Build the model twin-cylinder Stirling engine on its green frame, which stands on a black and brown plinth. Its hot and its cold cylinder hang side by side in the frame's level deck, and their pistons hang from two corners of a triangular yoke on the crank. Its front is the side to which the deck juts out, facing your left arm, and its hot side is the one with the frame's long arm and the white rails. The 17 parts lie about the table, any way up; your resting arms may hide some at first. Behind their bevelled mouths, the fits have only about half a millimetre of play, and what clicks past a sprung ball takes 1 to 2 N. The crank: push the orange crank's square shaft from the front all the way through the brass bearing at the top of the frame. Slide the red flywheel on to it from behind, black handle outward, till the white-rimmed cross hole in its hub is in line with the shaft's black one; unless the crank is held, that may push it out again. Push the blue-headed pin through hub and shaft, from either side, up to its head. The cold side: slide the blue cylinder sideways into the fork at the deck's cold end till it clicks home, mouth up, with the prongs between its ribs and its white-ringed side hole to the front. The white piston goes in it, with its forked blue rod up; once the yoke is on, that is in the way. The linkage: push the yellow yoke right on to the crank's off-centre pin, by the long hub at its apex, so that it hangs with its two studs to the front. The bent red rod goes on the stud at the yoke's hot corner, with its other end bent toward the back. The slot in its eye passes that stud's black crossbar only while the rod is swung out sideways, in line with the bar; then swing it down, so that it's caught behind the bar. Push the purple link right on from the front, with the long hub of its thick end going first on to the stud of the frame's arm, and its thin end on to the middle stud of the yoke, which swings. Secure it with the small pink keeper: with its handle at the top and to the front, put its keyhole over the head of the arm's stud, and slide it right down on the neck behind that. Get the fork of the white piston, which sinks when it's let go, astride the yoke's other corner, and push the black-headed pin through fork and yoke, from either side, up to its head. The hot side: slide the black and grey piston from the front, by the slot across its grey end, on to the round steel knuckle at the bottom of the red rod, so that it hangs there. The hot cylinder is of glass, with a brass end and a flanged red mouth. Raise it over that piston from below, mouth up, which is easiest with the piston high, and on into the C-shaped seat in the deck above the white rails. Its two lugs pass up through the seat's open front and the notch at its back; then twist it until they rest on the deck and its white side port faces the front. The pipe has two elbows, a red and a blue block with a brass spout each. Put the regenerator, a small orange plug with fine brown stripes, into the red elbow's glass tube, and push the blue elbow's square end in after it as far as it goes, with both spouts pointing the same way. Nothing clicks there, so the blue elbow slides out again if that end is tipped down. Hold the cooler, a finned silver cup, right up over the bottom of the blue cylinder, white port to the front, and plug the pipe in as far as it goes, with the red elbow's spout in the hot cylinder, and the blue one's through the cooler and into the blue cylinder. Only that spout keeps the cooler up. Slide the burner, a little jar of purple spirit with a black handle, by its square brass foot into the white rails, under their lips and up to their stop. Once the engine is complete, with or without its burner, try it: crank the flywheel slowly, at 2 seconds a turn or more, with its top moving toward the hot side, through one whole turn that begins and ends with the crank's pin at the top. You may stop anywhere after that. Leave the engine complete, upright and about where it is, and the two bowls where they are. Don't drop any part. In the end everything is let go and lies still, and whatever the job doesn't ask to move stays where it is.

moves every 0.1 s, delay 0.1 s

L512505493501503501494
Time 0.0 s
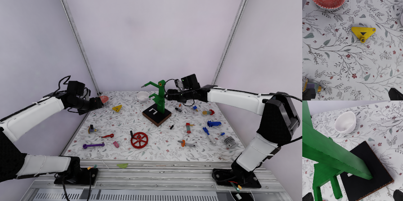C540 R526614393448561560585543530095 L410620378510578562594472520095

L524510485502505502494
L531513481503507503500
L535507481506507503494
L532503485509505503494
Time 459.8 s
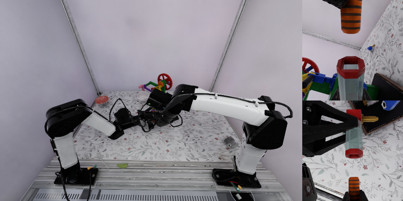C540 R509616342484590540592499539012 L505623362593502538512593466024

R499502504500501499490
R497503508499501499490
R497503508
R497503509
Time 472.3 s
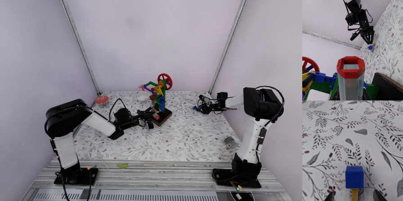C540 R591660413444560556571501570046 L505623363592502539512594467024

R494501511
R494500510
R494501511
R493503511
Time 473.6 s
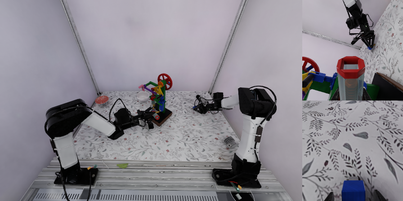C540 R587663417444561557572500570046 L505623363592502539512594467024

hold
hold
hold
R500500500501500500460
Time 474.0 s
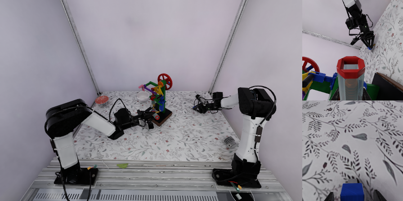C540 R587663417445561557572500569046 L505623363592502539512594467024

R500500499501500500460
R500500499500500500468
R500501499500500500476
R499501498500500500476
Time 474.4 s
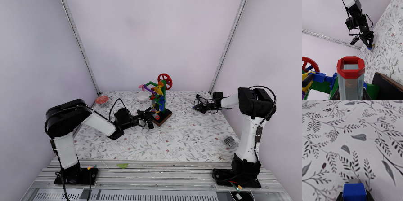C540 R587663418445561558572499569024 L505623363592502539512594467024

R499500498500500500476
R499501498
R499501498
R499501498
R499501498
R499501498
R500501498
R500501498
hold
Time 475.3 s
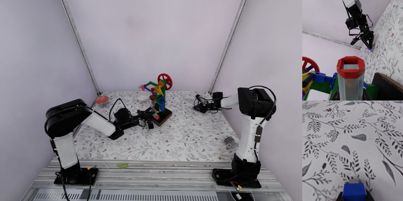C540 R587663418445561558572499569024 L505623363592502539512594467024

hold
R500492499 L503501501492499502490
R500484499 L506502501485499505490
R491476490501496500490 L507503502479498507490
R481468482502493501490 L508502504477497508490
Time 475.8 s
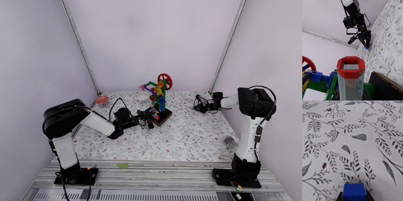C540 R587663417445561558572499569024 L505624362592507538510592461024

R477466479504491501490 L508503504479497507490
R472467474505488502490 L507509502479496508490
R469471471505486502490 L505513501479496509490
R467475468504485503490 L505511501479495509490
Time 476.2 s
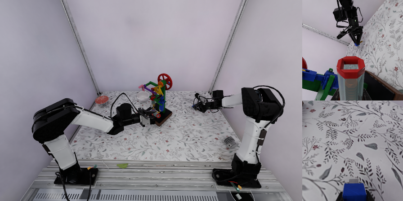C540 R582655412442559556568497573024 L506623363590518539506584447024

R464473466505484503490 L504506500479495508490
R463471466506484504490 L504504499480494508490
R465471466506484504490 L503504498480494508490
R465471466506484504490 L502505497482495507490
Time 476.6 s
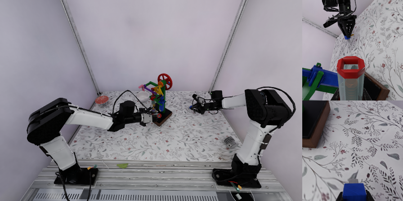C540 R572649402435556551559495581024 L506625363587531538503574433024

R465471467506484504490 L501505497484495507490
R465473466505484503490 L500504497486495506490
R465473465505484504490 L501501497488496505490
R466474464505484504490 L501498497490496504490
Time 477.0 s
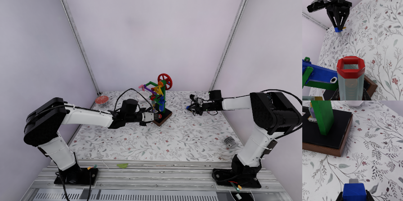C540 R562642394428552545548491587024 L506627362583542536501565424024

R467475463504484504490 L501497497491496503490
R467475463504484503490 L502496497492497503490
R467475464504484503490 L502495497493497503490
R468476463504484503490 L502494498493497502490
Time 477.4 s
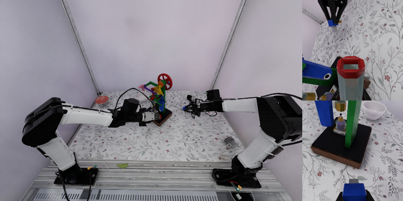C540 R553635384421549538537487592024 L505628361580548535501559419024

R468477463503484504490 L502493498493497502490
R468478462503484504490 L502493497493497502490
R469479463503485503490 L502493497494497502490
R469478462503485503490 L502493497494497502490
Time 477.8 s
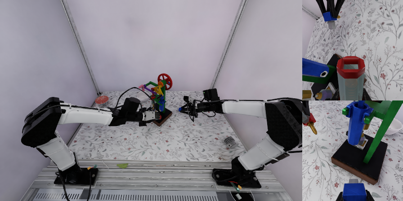C540 R543629375416545529524483596024 L505629361578552534501554416024

R469478463503485503490 L502493497494497503490
R470478464503485503490 L502493497494497503490
R471479464502485503490 L502493497494497503490
R471477464503485503490 L501494496494497503490
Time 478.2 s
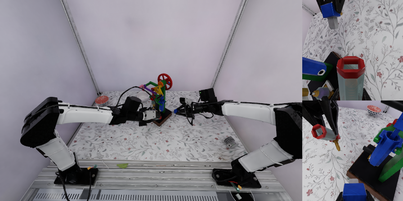C540 R534623365412543519511479597024 L505628360576556533501550414024

R471475466503486503490 L500495496494496503490
R470471467504486504490 L500494496494496502490
R472470471505487504490 L500493496494496502490
R475469476505488504490 L501492497495497502490
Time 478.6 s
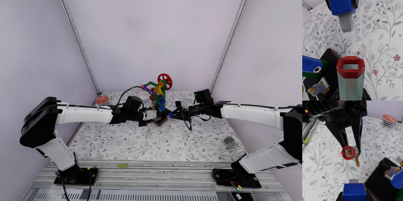C540 R525620353409542508498477597024 L504629359574559532502546411024

R479469481505490504490 L501492497496497502490
R486474488504493503490 L502492498497498501490
R493479493502496503490 L501493496495497502490
R497483498502498502490 L500493495494497503490
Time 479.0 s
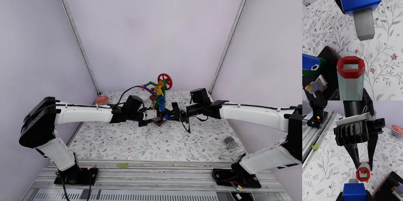C540 R519616348408540501490475596024 L504629358572562532503543410024

R499483499502498502490 L500491494493496503490
R499484499502498502490 L499492493493496504490
R498483500502498502490 L498494493492495505490
R498484500502498503490 L497495492492495505490
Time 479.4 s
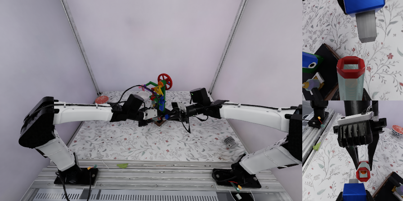C540 R519615347408540501490475596024 L504628357569565530504538408024

R499489499501498502490 L497495492492494505490
R500496498 L496496491492494506490
L495496491492494506490
L495495492492495506490
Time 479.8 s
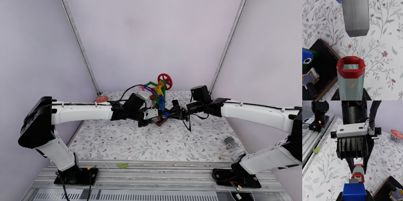C540 R518612347408538500489473596024 L503628355565570529506533406024

L495496492492495506490
L495496492493495506490
L495497492493495506490
L495499492494495506490
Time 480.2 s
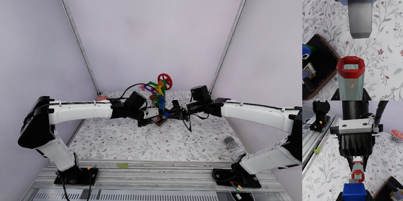C540 R518612347408538500489474596024 L502627353562574527508528404024

L496499494495496505490
L497499496496497504490
L499499497497498503490
L500498498498499502490
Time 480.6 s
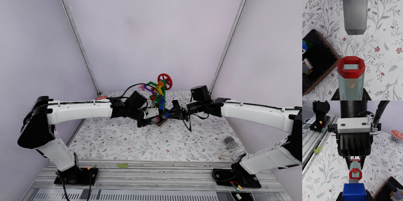C540 R518612347408538500489473596024 L501627352559577526510525404024

L500499498
L500498498
L501499499
hold
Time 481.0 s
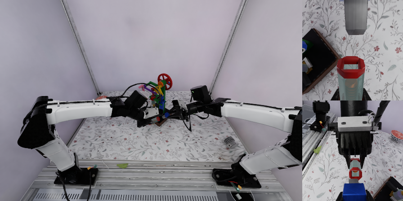C540 R518612347408538500489473596024 L501626352558577526510524404024

L500502499
L499505500
L499505500
L500504500
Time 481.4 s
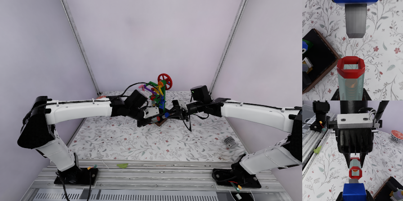C540 R518612347408538500489473596024 L501625351558578526511524404024

L501504500
R497503501 L500504500
R493504501 L500504500
R491505502501501499490 L500503500
R490504503 L500502500
R492503504502503499490
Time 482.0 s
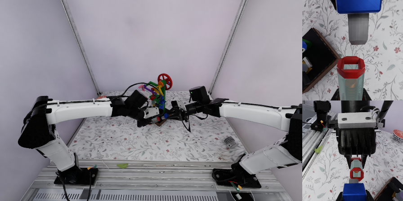C540 R517613346408539498487474596024 L501626351557578525511524403024

R492502507502504499490
R492502508502504499490
R492503508502504499490
R495502507501504500490
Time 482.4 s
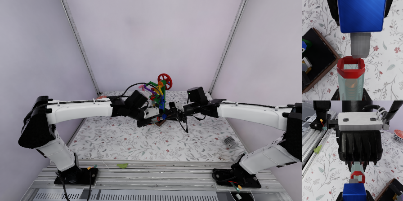C540 R515615346408540498487473595024 L501626351557578525510524403024

R497500506501504500490
R498499505501503500490
R499500505501503500490
R499500504
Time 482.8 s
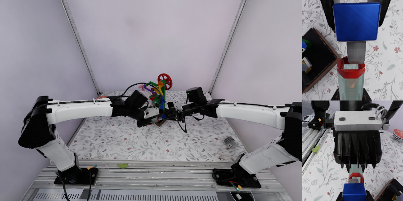C540 R514615347408540499487473595024 L501626351557578525510524403024

R499500504
R499500504
R500501502
hold
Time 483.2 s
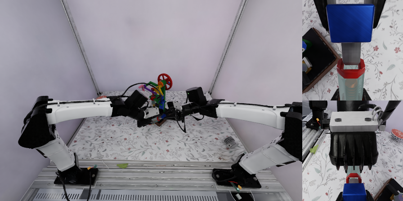C540 R514615348408540501489472595024 L501626351557578525510524403024

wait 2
R500502499
R501502499
R501502499
R501502499
R501502499
R501502499
R501504499
R502506499499500500490
R502506499
R502505499
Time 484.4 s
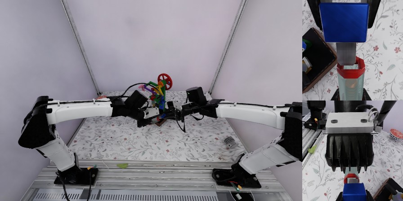C540 R514615348408540502490471595024 L501626351557578525510524403024

R501504499
R501503499
R501503499
R501503499
R500503498
R500503498
R500502498
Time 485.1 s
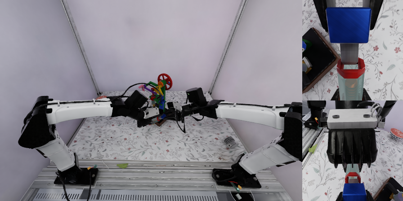C540 R514615348408540502490472595024 L501626351557578525510524403024

hold
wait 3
R498501499
R497503499
R496503499
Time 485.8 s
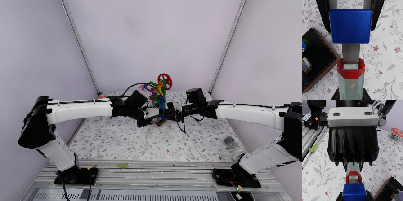C540 R514616348408540502490472595024 L501626351557578525510524403024

R495504500
R494503500
R494503500500500501490
R494504501
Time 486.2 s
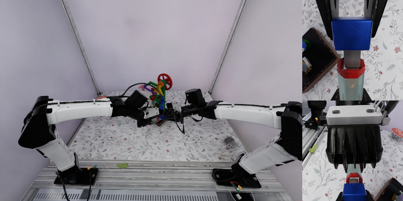C540 R513617348408539502490472596024 L501626351557578525510524403024

R493506501
R493506501
R492507501
R492507501
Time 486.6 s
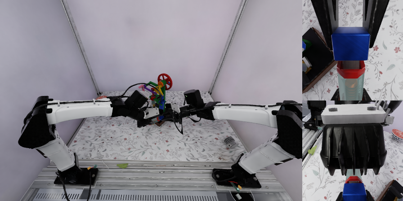C540 R511618348408538501490472596024 L501626351557578525510524403024

R492507501
R494505501
R496504501
R498502501
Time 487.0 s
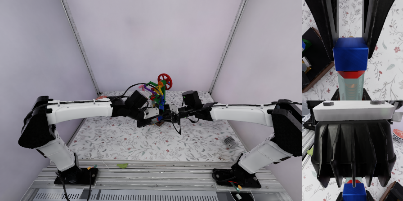C540 R509619348408538501490473596024 L501626351557578525510524403024

R498502501
R498502501
R498502501
R498502501
R498502501 L501499501
L502498501
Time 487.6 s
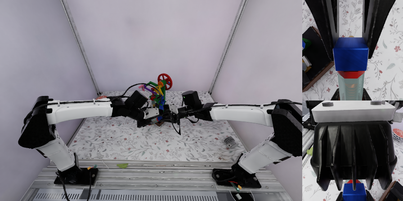C540 R509620348408539501490472596024 L500627351556579525510524403024

L503498501
L503497501
L503497501
L503497500
L503497500
R500499500500500500528 L503497500
R500500500500500500528 L503497500
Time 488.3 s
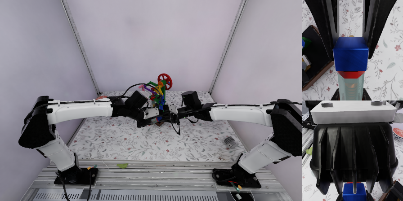C540 R509620348408539502490472596024 L500627351556579525511524403024

R500499500500500500526 L503497500
R502500501
R503500502 L497502499
R503500502 L496503499
